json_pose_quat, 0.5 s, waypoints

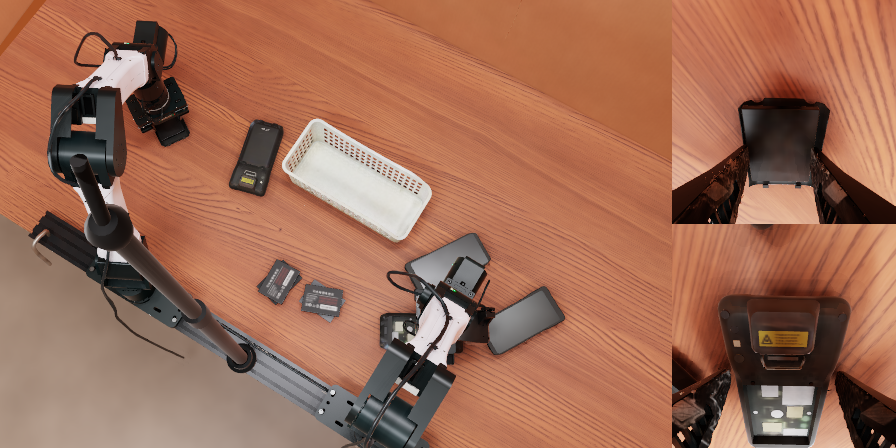R 208 -252 16, -1 0 -100, -86 -51 1, 82. L 303 406 19, 0 0 -100, 85 -52 0, 52. Camera -54 -205 1394, 24 15 -96, 52 -85 0
{"right": {"position": [0.208, -0.252, 0.016], "rotation": [0.001, 0.868, -0.497, -0.004], "gripper": 0.082}, "left": {"position": [0.303, 0.406, 0.019], "rotation": [0.000, -0.872, -0.490, -0.001], "gripper": 0.052}}

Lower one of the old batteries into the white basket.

{"right": {"position": [0.229, -0.250, 0.063], "rotation": [-0.015, 0.874, -0.486, 0.024], "gripper": 0.091}, "left": {"position": [0.318, 0.403, 0.074], "rotation": [-0.004, -0.879, -0.475, -0.038], "gripper": 0.045}}
